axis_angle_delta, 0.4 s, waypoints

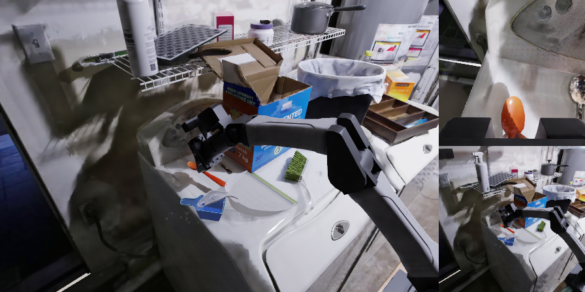R 599 151 47, 68 18 -71, 23 -97 -2, 12. Camera 86 482 564, 65 -51 -57, -61 -79 1

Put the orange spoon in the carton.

position: -5.2 -4.2 19.6; rotation: 0.09 -0.90 -0.42 23.5; gripper: 0.0
